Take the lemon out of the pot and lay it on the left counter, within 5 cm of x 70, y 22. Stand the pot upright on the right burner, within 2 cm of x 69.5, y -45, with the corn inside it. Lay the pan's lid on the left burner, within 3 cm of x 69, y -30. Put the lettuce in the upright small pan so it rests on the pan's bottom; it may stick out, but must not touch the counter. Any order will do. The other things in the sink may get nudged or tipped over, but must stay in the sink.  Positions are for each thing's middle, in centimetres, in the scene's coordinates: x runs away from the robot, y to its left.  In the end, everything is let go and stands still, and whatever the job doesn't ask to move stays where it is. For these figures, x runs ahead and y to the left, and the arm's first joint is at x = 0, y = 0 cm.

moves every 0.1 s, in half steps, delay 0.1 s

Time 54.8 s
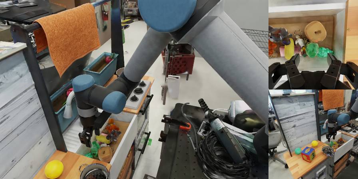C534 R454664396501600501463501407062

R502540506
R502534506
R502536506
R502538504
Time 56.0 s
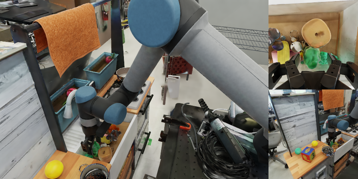C534 R454676396501600501463501407062

R502502506500500500460
R502500504
R500500504500500500460
R500500502500500500461
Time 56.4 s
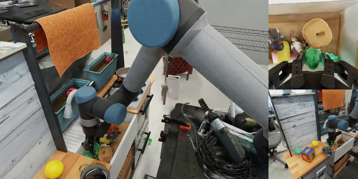C534 R454676397501600501464501407037

R500498500498500500466
R500498500498500500466
R500498500498500500466
hold
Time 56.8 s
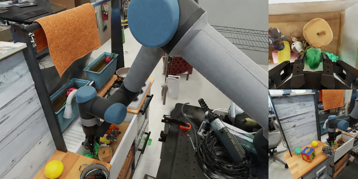C534 R454676397500600500464500407034

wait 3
R500456498
R500416498
R502378486
R504354474502500502490
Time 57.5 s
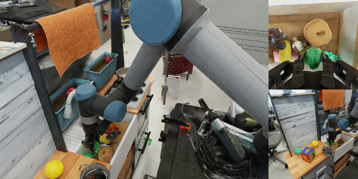C534 R454673397501600500464500407034

R510358442502500504490
R514368410504500506490
R518382380504500508490
R520392360504498508490
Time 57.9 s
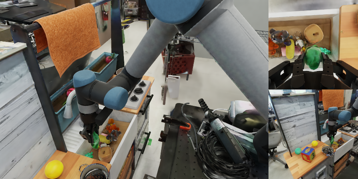C534 R455658394500600500463500407034

R516420384504498508490
R516424380504498508490
R516424374504498508490
R518418364504498508490
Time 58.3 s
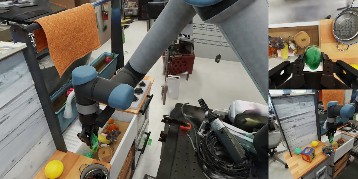C534 R458646380497600502462500407034

R520410352504498508490
R516428382504496508490
R512450414502496506490
R508470444
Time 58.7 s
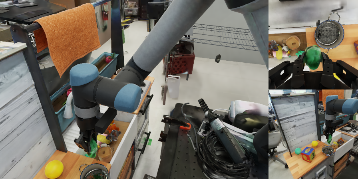C534 R460636365493600503462500407034

R504484464
R502490476
R500494480
R500496484
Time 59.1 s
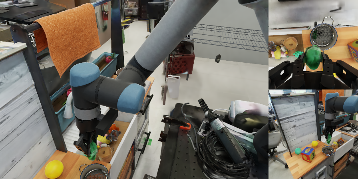C534 R460634361492600503463500407034

R500498488
R500498494
hold
hold
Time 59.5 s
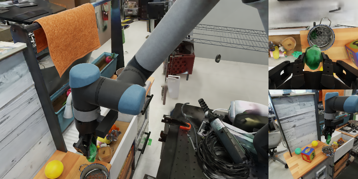C534 R460633359492600503464500407034

R500502504
R500502504
R500502504
R500502504
R500502504
R500502504
R500502504
R500502504
R500502504
R500502504
R500500504
R500500504
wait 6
R500508490
R502516482
R504520476
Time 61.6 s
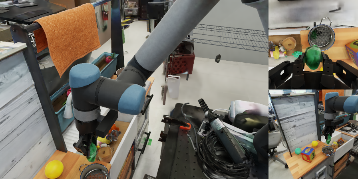C534 R460634360492600503464500407034

R506524468
R508528460
R508528458
R508532456
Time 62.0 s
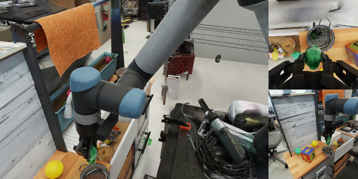C534 R461636358492600503463500407034

R508534456
R508534458
R508538462
R506542468
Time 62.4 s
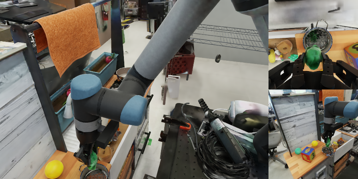C534 R461640355492600503463500407034

R506540472
R506544476
R506546480
R504544482
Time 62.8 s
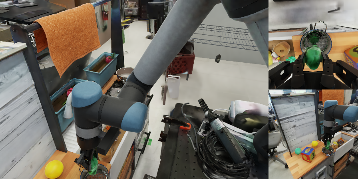C534 R461644353492600503463500407034

R504534482
R504522482
R504512482
R502506484
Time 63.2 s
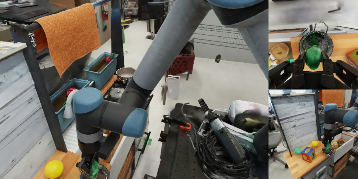C534 R462648353492600503463500407034

R502504484500498500528
R502502484500498500528
R502502484500498500528
R502502488500498500528
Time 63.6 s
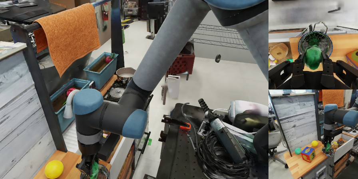C534 R462649352492600503463500407034

R502462492500500500528
R502420496500502500513
R502382500504510500480
R500354504506520502480
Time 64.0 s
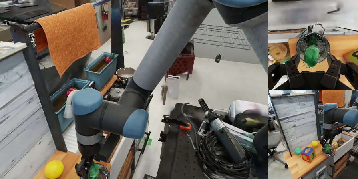C534 R462646351492600503463500407062

R500378506506518502480
R500412506506514502490
R498444506504510502488
R498468506
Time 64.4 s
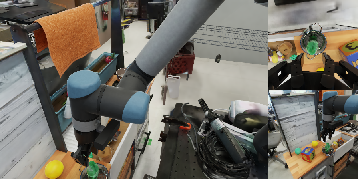C534 R462632351492600506457502410042

R496480506
R496486506
R496490504
R496492504
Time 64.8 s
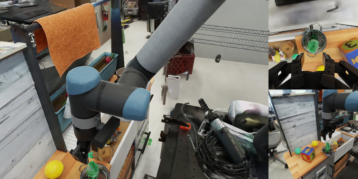C534 R462630351492599507456503410042

R496496504
R498498504
hold
hold
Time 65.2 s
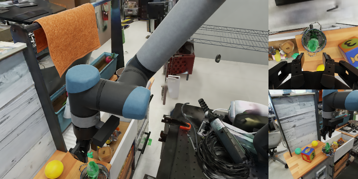C534 R462629351491599507455503411042

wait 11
R490520536500504500500
R470568630504514502500
R458630752508526504500
R462620736508524504500
R474596688506520504500
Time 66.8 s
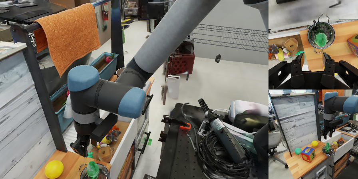C534 R459635364491599508451503413042

R496628742508526504500
R502598684506520502500
R522632740510526502500
R522604686508520502500
